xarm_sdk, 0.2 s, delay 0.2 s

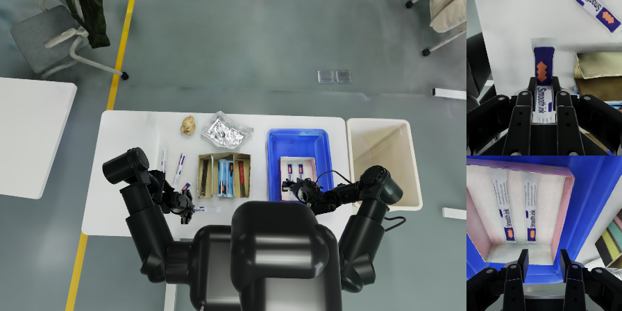R 313 -183 131, 47 12 -87, -13 99 7, 42. L 178 229 130, 2 -17 -99, 100 4 2, 20. Camera 34 57 1351, 30 1 -95, 4 -100 0
right.set_servo_cartesian([313.1, -183.0, 130.6, 175.6, 28.8, -174.5])
right.set_gripper_position(409)
left.set_servo_cartesian([178.3, 229.0, 129.7, 179.1, 9.7, 92.4])
left.set_gripper_position(194)

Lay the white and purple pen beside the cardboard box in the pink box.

right.set_servo_cartesian([282.4, -97.1, 180.4, 180.1, 27.4, -142.1])
right.set_gripper_position(425)
left.set_servo_cartesian([250.4, 146.7, 181.4, 171.3, 8.4, 85.1])
left.set_gripper_position(0)
